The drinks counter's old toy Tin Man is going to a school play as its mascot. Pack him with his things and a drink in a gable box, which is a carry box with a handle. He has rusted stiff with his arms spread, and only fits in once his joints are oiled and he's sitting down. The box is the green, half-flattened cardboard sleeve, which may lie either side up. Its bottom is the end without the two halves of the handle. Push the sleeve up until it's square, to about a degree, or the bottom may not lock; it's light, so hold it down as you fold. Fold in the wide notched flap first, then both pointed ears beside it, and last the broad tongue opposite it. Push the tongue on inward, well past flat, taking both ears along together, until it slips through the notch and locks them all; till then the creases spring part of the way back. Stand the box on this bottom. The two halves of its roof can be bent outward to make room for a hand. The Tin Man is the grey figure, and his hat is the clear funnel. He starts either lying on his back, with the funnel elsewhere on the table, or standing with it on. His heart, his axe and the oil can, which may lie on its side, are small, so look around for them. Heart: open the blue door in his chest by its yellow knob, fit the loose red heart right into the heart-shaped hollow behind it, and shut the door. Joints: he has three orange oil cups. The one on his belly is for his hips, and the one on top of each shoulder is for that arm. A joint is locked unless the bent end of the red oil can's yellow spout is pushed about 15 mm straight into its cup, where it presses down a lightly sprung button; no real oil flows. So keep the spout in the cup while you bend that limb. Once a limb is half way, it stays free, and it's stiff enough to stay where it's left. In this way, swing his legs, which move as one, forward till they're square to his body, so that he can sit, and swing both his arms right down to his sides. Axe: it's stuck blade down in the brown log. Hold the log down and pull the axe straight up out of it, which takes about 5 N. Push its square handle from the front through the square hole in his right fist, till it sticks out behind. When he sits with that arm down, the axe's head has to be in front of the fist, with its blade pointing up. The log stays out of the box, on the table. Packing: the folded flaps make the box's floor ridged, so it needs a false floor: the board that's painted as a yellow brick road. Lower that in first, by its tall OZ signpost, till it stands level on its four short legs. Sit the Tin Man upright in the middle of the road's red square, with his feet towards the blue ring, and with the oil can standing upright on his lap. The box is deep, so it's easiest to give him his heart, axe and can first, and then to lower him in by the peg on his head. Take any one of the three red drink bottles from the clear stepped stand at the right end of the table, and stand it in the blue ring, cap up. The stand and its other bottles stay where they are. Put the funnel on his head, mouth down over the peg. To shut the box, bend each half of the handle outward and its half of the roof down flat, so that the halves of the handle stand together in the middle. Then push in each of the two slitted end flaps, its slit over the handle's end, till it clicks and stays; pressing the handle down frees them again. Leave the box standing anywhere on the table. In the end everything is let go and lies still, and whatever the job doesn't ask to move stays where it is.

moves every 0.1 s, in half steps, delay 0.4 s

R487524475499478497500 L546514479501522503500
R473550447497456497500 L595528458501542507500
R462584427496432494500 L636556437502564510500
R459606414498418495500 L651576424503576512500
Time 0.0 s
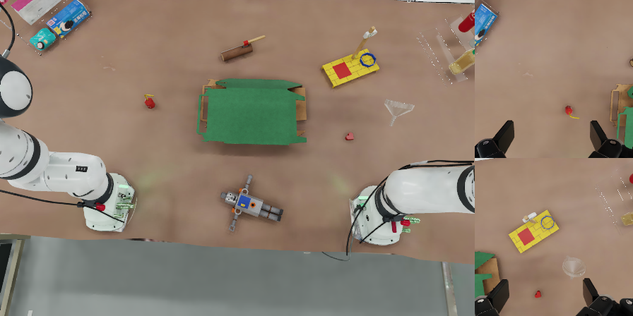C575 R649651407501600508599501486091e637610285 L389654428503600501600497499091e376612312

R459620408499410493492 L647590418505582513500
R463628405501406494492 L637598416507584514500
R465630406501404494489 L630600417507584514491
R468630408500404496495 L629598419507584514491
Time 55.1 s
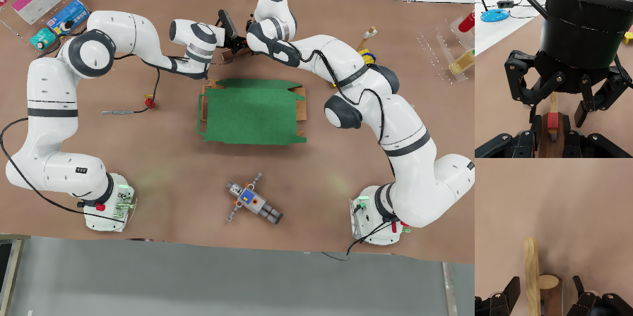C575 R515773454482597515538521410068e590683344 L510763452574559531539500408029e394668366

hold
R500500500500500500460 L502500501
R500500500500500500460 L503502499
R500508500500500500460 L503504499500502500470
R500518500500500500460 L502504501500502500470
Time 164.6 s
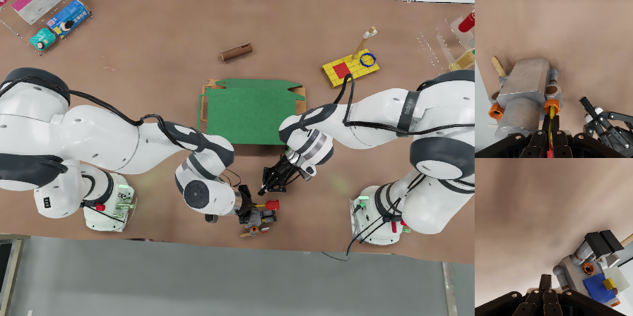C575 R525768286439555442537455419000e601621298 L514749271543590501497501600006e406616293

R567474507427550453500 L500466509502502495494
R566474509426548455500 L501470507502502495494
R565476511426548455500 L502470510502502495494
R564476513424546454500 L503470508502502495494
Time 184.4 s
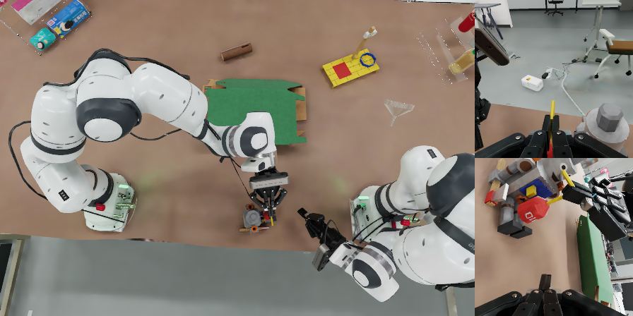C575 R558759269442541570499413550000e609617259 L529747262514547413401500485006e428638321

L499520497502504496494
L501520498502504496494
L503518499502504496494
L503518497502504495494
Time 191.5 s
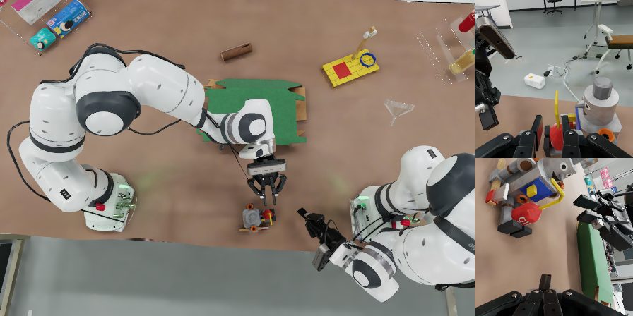C575 R558759269442541570499413550000e611616259 L529746273514547413401505486028e425637324

R479426523514512463500 L480402576508502506500
R462406542517520440514 L477398632520500504500
R446402553514524423507 L476412671529500504500
R436414566504522412517 L474448685535500504512
R433430573494520404509 L474478685537502505512
R430448576480516400524 L476498679534502506519
R427460577471512398515 L480508677534502506509
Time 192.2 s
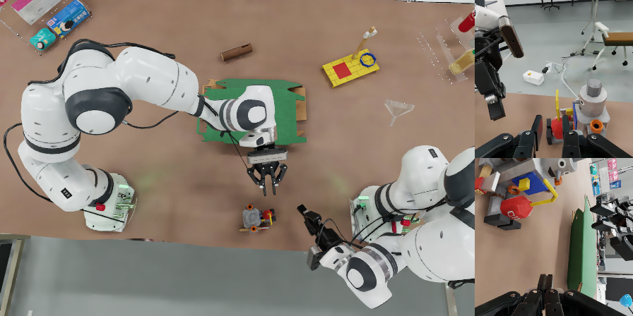C575 R554748273458544580481410539012e618613263 L527736288512554417401505488028e421633324

R419476576456504402527 L481508677533502505517
R414484576446498409518 L484510681533504504509
R411498574435490419524 L484510681533504505517
R409508574428486429515 L486512682533504505509
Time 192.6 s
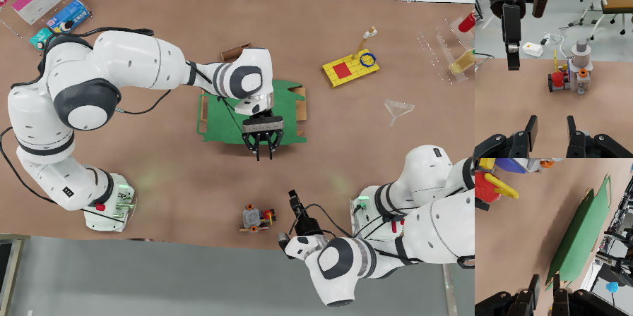C575 R545737285492557582446429544030e623611269 L522734318511571430401505491048e416631325

R405518572421478446528 L486514682533504505516
R402524570415472459519 L486514682531506503508
R397530571414462478524 L485514683531506503516
R394532572414456493515 L485514685531508503508
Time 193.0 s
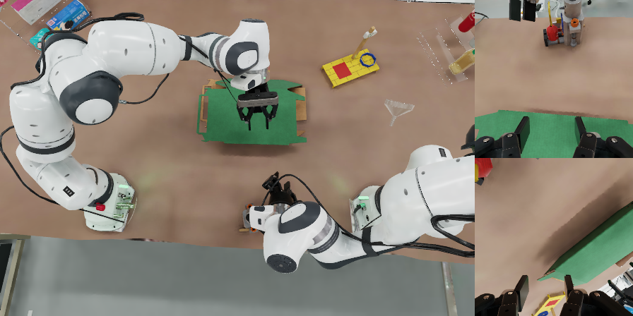C575 R535733297520575563421475556058e617612275 L518736347508584446400505493067e416633329

R394536574422448514513 L482514686531508503514
R393540575430442530500 L482514686531508503507
R403564571447446540500 L482518686533508504506
R417586566463450545500 L482524686533510504500
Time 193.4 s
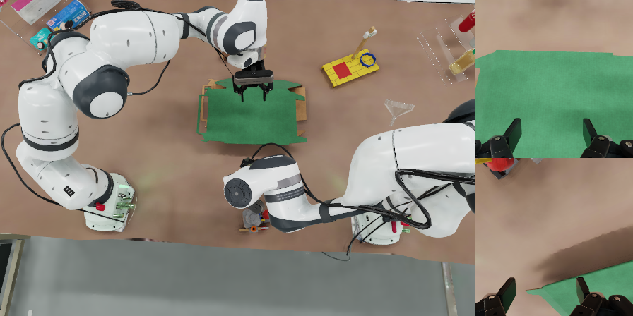C575 R523736307529591530411514543086e609615282 L514738375505593463400503496084e417638334

R444572543479468532500 L486554671530510502500
R470548524491484520500 L493584656525508502500
R483520510497494512500 L504574606518506499500
R487500505498500510500 L514552563510504498500
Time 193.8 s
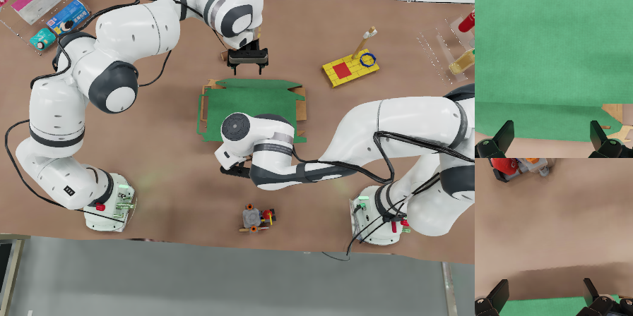C575 R509743317509600504401509510091e604617288 L509740403501598481400501499091e420645340

R489494506499502508500 L518524530504504495500
R492494509499504508500 L517502516503504497500
R492494509501504507500 L514494513503504497500
R492494509501504507500 L511496509
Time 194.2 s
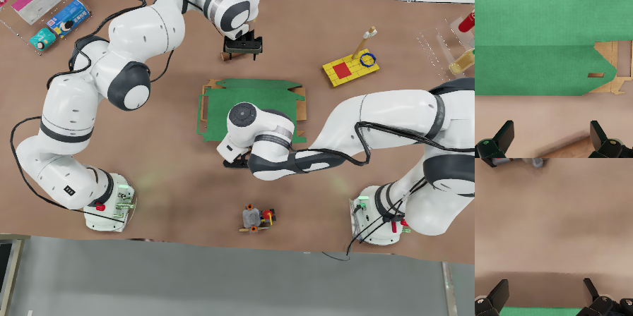C575 R506750319504600500400504501091e601619292 L506750421498600491400498501091e422654344

R492494509501504507500 L508500506
R492494509501504507500 L507504505
R493494512501504507500 L505504502
R493494512501504507500 L504504502
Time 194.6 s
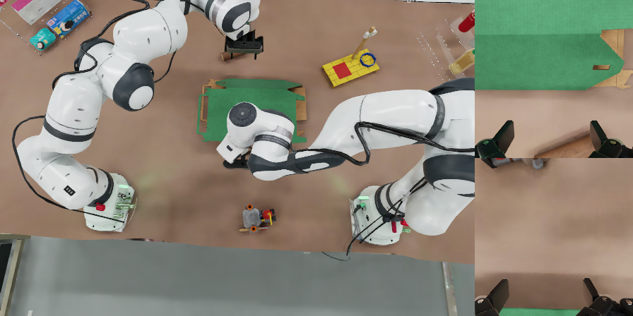C575 R506750319504600500400504501091e601619292 L507750422499600492400499501091e423657345

R496496509499504506500 L504502502
R498496510499504506500 L504502502
R498496510500504504500 L504502502
R500496509500504504500 L504502502
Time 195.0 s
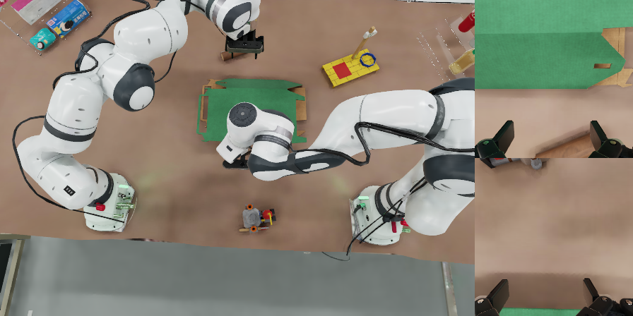C575 R506750319503600500400503501091e601619292 L507750423499600492400499501091e423657345

R500496509500504504500 L504502502
R500496509500504504500 L504502502
R500496509500504504500 L504500502
R500496509500504504500 L504500502
R501498507
R502498505
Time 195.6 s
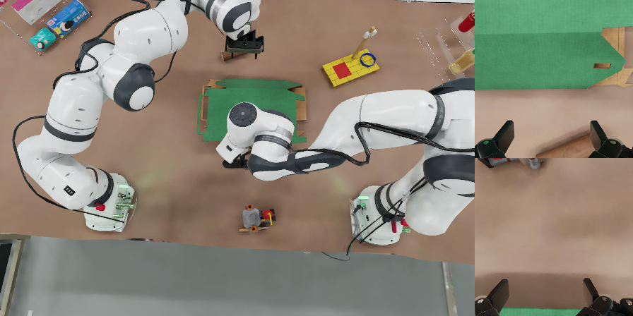C575 R505750319502600500400502501091e601619292 L507750423499600492400499502091e423657346

R504498502
hold
hold
hold
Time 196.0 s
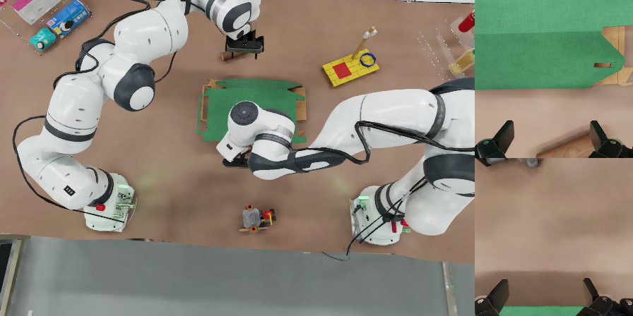C575 R505750320501600500400501502091e602619292 L507750423499600492400499502091e423657346

hold
hold
hold
hold
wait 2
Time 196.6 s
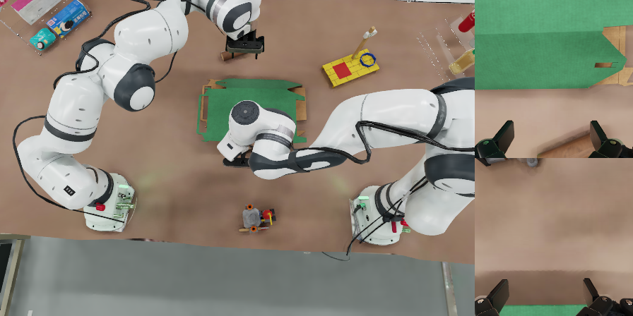C575 R505749320500600500400500502091e602619292 L508750423499600492400500502091e424657346

hold
R502528501 L503530499
R504556502 L504560495
R505572502 L506576492
R505588504 L507590490
R501598507 L506594487
